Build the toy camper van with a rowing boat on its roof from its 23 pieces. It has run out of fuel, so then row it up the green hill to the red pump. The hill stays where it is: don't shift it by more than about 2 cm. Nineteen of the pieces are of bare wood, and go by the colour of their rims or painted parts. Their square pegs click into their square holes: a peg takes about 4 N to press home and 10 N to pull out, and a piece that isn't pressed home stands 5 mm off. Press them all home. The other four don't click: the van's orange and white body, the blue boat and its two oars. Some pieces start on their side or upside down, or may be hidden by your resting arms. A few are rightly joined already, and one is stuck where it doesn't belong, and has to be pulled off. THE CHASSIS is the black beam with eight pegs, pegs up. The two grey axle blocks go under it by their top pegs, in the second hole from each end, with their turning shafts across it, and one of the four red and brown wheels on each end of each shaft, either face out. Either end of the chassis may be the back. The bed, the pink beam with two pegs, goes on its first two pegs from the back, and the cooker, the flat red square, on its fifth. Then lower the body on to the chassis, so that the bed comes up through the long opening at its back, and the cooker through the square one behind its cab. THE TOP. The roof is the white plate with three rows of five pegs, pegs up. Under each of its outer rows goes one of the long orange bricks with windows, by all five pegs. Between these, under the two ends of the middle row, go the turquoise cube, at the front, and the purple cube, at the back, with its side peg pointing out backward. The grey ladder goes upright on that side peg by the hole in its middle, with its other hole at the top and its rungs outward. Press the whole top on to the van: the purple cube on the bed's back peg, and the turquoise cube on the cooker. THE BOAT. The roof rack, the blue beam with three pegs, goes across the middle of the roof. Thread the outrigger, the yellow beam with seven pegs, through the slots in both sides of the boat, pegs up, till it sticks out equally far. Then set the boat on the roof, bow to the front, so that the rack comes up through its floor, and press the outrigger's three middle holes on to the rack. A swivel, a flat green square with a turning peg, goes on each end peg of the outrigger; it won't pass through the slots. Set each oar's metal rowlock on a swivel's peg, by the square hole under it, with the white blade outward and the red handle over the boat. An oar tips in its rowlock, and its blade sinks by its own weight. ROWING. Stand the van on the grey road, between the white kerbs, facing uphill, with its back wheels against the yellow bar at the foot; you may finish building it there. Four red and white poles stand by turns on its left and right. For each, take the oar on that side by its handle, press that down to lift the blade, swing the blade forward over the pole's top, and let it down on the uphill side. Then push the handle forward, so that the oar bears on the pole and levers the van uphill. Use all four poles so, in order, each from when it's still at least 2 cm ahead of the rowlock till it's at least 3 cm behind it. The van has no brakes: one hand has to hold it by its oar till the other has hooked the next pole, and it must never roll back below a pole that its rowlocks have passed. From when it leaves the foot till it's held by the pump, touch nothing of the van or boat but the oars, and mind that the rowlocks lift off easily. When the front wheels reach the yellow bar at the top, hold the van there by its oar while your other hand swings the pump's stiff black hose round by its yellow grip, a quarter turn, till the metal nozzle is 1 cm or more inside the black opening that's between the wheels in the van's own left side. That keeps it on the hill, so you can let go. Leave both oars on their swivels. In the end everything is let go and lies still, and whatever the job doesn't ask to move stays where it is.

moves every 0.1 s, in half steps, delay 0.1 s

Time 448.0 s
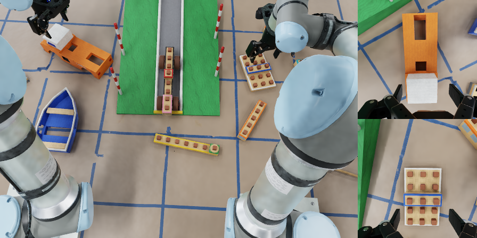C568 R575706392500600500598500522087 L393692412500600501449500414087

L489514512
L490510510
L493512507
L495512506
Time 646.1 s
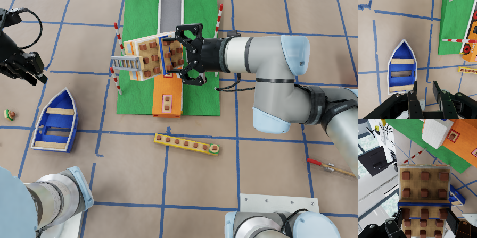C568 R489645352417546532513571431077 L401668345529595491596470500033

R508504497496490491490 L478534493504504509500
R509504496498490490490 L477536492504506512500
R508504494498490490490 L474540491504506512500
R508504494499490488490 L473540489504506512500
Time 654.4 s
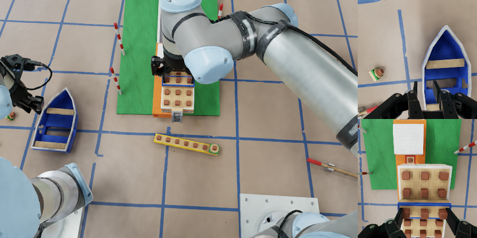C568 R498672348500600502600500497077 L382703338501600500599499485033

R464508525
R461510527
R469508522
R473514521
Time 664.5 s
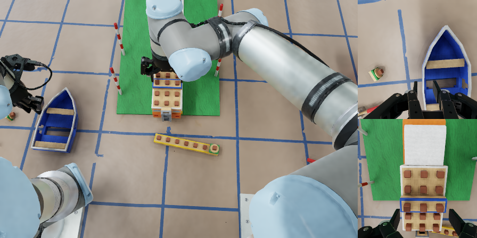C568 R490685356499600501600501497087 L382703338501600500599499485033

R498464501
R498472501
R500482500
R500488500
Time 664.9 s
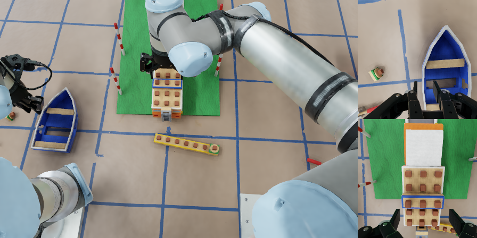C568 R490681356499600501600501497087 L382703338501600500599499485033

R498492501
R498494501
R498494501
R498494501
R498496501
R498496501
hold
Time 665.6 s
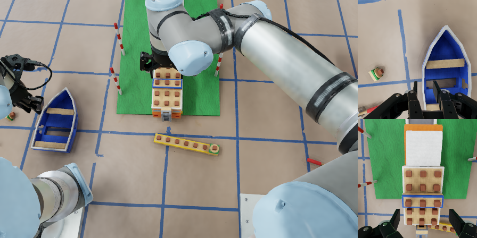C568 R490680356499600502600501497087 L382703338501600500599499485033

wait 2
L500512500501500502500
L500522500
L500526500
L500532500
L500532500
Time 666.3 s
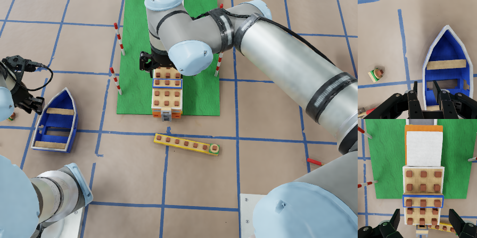C568 R490680356499600502600501497087 L382705338500600500599500485033

L500532500
L502530499
L502528499
L502526499
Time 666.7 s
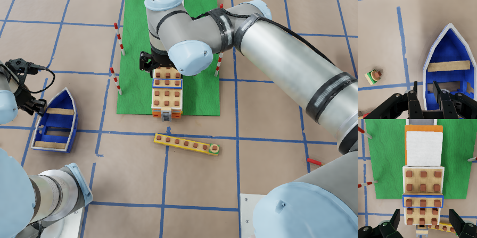C568 R490680356499600502600501497087 L382708338500600500599500485033

L502524499
L500522500
L500520500
L499518498
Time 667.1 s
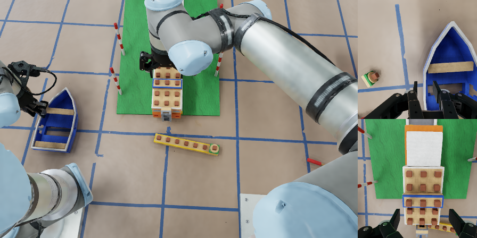C568 R490680356499600502600501497087 L382711338500600500599500485033

L499516498
L501516497
L500514500
L500512500
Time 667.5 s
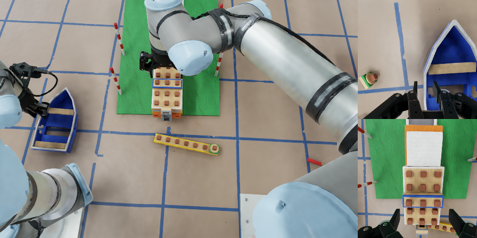C568 R490680356499600502600501497087 L382713338500600500599500485033

L500512500
L500510500
L502510499
L501510497
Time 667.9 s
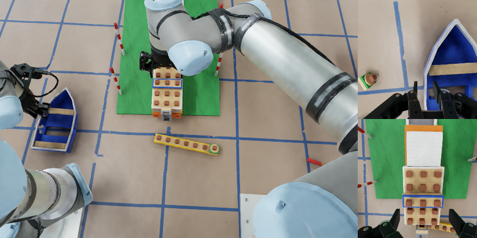C568 R490680356499600502600501497087 L382714338500600500599500485033

L501510497
L500510500
L500510500
L500510500
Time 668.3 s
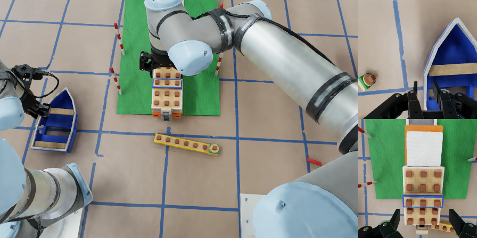C568 R490680356499600502600501497087 L382715338500600500599500485033

L500510500
L500510500
L502508499500500500467
L502506499500500500467
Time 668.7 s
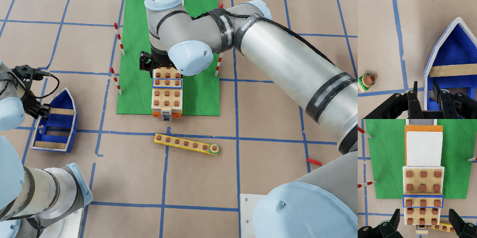C568 R490679357499600502600501497087 L382716338500600500599500485033

L501504497500500500467
hold
L500502500500500500475
L500500500500500500491
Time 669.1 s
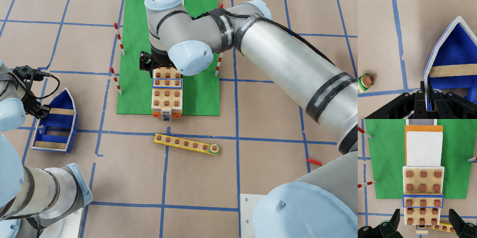C568 R490679357499600502600501497087 L382717338500600501599500485007

L500500500500500500494
L500500500500500500494
L500500500500500500494
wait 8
R505492497502498499500 L500488500
R507486493502496499500 L502476499
R512478489502494499500 L502464499
R510482490502494499500 L500468500
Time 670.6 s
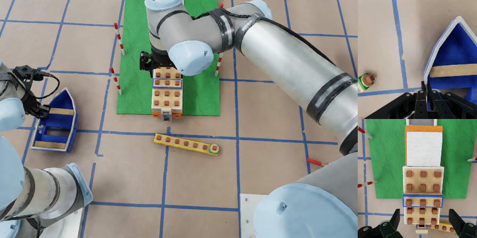C568 R490679356499600502600501498087 L382716338500600500599500485005

R514486488503492501500 L506466498
R515490487504490499500 L512464496500498500494
R519494485504488499500 L518462495
R520496484506486501500 L521458495500496500494
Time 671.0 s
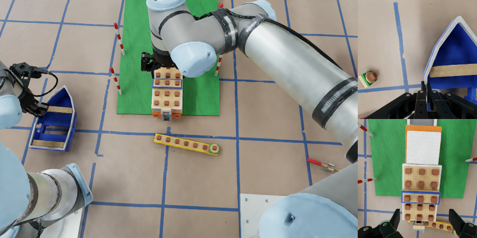C568 R491677355499600503600501501087 L383712338500600500599500485005

R520498484506486501500 L523458494
R522498482506486501500 L524456493500496500494
R517498486504488499500 L521464495
R517500486504488499472 L523466494500496500494
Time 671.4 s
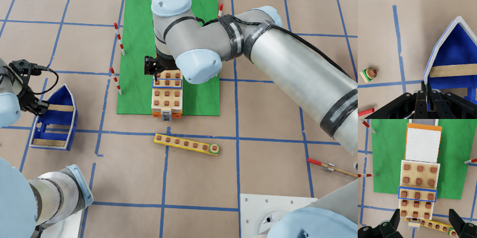C568 R494677353499600505600501507087 L385707337500600500599500487005

R519502485504488499472 L525468495
R520504484504486499472 L529468492500494500494
R522504482506486501490 L532466490
R522504482506486501487 L535466490500494500494
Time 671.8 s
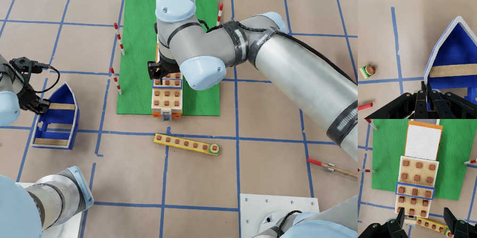C568 R496677351498600507599501512066 L388703336500600500599500489005

R522506482506484501500 L535464490
R522506482506484501500 L535464490500494500494
R521506481506486501500 L535466490
R519506482506486501500 L535466490500494500494
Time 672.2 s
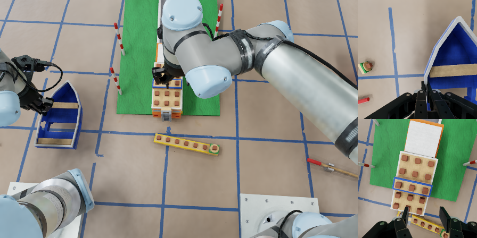C568 R498677349497600509598501519059 L392699335500600500600500491005

R519506482506486501500 L536468489
R519508482506484501500 L536468489500494500494
R520508484506484501500 L536468489500494500494
R522510482506484501500 L538468488500494500494
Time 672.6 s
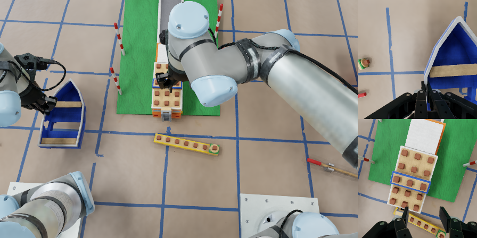C568 R500678346496599511597501525059 L397695334500600500600500493005

R522510482506484501500 L538468488500494500494
R521510481506484501500 L538468488500494500494
R519508482506486501500 L536470489
R519508482506486501500 L539470490500494500494
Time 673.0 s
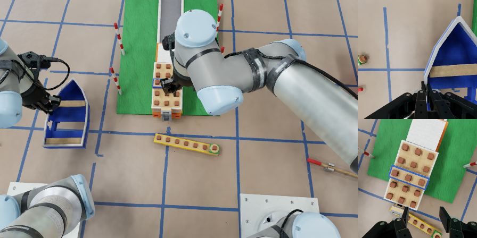C568 R503679344495599513595501531059 L401692332500600500600500496005

R519508482506486501500 L539470490500494500494
R519510482505486504500 L539472490500494500494
R519510482505484504500 L541472489502494499494
R519510482505484504500 L541472489502494499494
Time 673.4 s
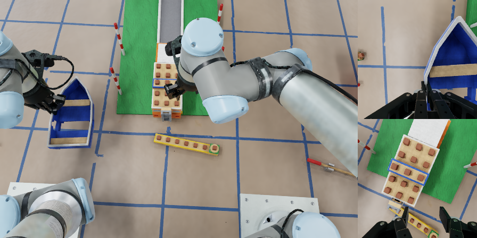C568 R505680342494599515593500537059 L406688331500600500600500498005

R517510483504484502500 L541470489502494499494
R517512483506484501500 L541470489500494500494
R519510485506486501500 L538472488500494500494
R519512485506486501500 L540472487500494500494
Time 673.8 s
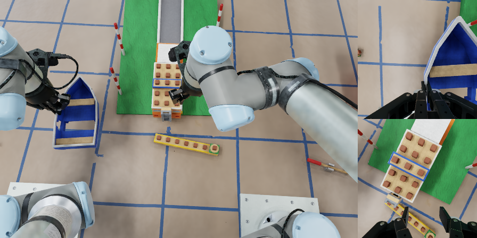C568 R507682340491598516590501543059 L410685329500600500600500501005

R519512485505486504500 L540474487501494502494
R517512483505484504500 L541474489501494502494
R517512483505484504500 L541474489501494502494
R517512483505484504500 L542474488500494500494
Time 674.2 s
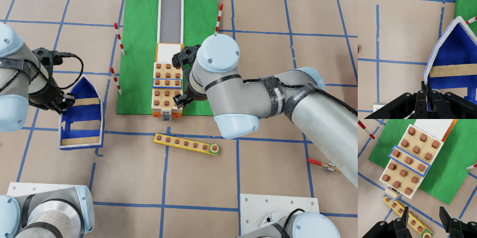C568 R509683338489598518588501548059 L415682328500600500600500503005

R519512482504484502500 L542474488500494500494
R519512482504484502500 L542474488500494500494
R517510483504486502500 L540474487
R517512483505486504500 L541476489500494500494
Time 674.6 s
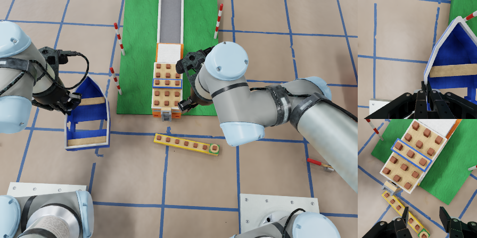C568 R511684336487597519584501554059 L420679327500600500600500506005

R517512483505486504500 L542478488
R517512483505484504500 L542478488500494500494
R517512483505484504500 L544478486500494500494
R517512483505484504500 L544480486500494500494
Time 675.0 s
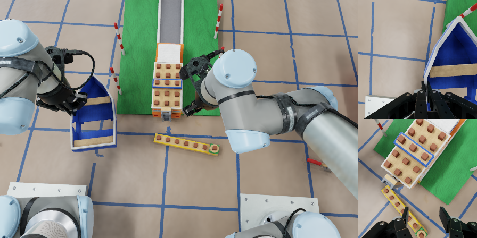C568 R513686334484597520581501559059 L425676325500600500600500508005

R517514483505484504500 L544480486500494500494
R517514483505484504500 L544480486500494500494
R516512484504486502500 L541482489
R519514482505484504500 L542484488500494500494
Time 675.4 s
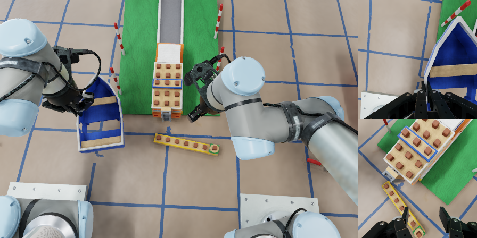C568 R516687332481596521577501564059 L430674323500600501599500511005

R521516481505482504500 L542488488
R523518477506480505500 L544490486500494500494
R523520477506478505500 L546492485500494500494
R524520476506478505500 L546492485500494500494
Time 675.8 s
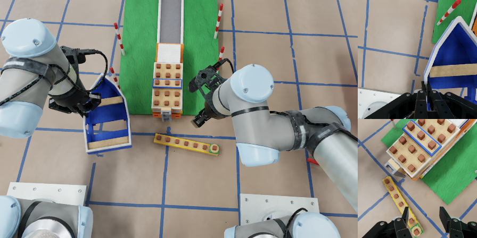C568 R518689330478595521572501570059 L435673322500600501599500513005

R520516479505482504500 L538494488
R521518478505480504500 L530500491
R523520477506478505500 L524506493
R526524475505476507500 L519512496
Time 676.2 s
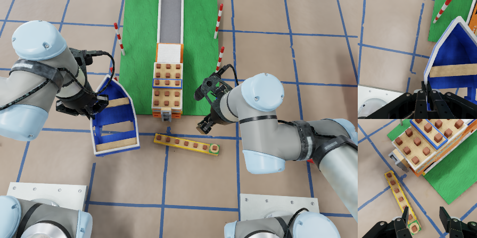C568 R520691327475594521565500576059 L440672320500600500599500515005

R527526472506474508500 L518516497500498500494
R523524474505478507500 L514516495
R523524474505478507500 L510514498
R523526474505476507500 L506508498
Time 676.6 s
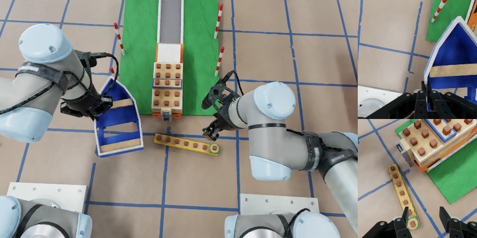C568 R523694324470593521557500582059 L442673320500600501599500515005

R524528471505476507500 L504506499
R525528470506474508500
R524528471503476508500
R522528472503476508500
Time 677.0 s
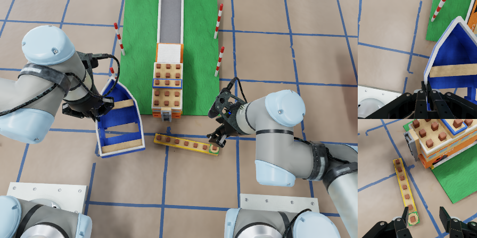C568 R526697321465592519549500587059 L443674320500600501599500516005

R522530472503478508500
R521530474503478508500
R521530474503478508500
R520528476503480508500
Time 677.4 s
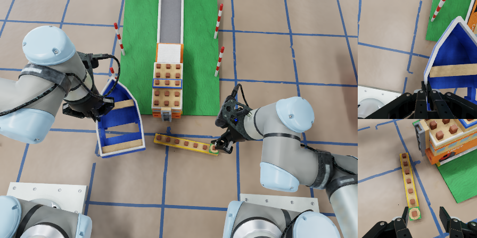C568 R529701317460590517540500592059 L443674320500600500599500516005

R517524479503482508500
R513524481502484506500
R511522485502486506500
R510522486501486504500
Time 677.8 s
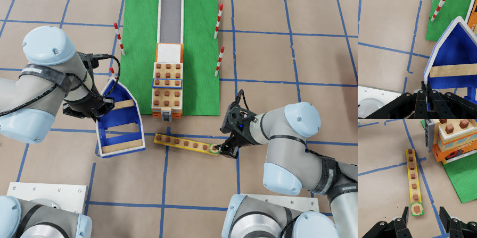C568 R531704315457589515533500594059 L443674320500600500599500516005

R508522487501488504500
R506520488502488503500
R505520489501490504500
R505518489501490504500
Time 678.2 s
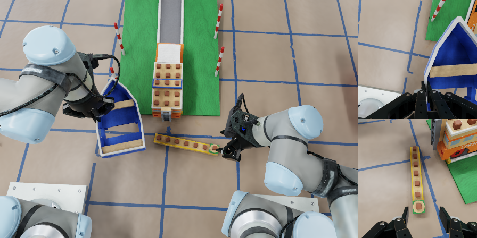C568 R532706313454588513528500596059 L443674320500600500599500516005

R505516489499492503500
R504514492499492503500
R503510493
R501510494
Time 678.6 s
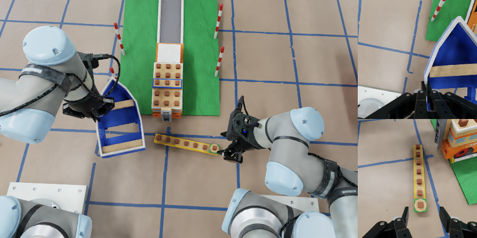C568 R533708312453587512524500597059 L443674320500600500599500516005

R499510496
R499510496
R499510498
R499510498
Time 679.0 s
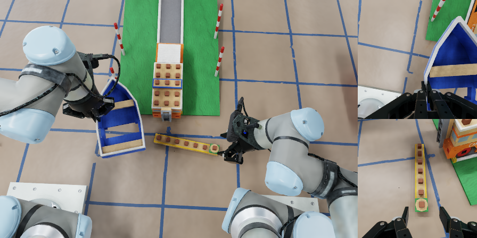C568 R533709312452587511523500597059 L443674320500600500599500516005

R499510498500498500500
R499510498
R499510498
R498510497
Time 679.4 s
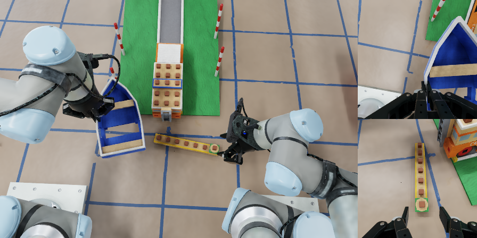C568 R533710312452587511522500597059 L443674320500600500599500516005

R498510497
R498510497501498502500
R498508497
R498508497
